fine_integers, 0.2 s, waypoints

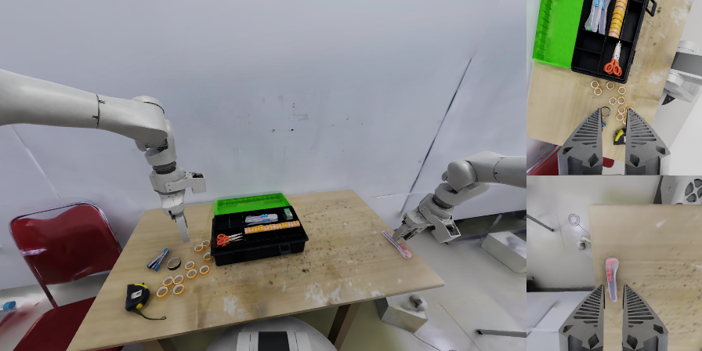R 430 -535 55, 27 5 -96, -16 99 1, 42. L 348 288 187, 0 0 -100, -91 -41 0, 57. Base. Camera -120 26 672, 87 0 -50, -1 -100 -1
43018,-53478,5450,-2224,28612,383,4232,34761,28828,18715,-26408,17014,-50,5704,0,0,0

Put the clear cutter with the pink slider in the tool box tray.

43215,-53879,5450,-2347,28601,326,4400,34721,28822,18686,-26361,16891,74,5838,-15,8,-7
